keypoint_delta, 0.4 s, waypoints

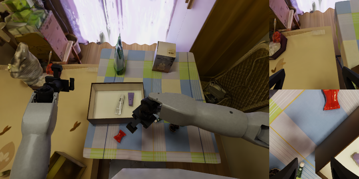R 50 700 181, -14 98 -13, -71 -1 70, 49. L -380 646 407, -8 62 78, 99 15 -2, 89. Base. Head 0 62. Camera 860, 2 88 47, 100 -2 0

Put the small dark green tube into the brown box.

R552508524469496497493494496 L500500500495499500504501500 B500500500
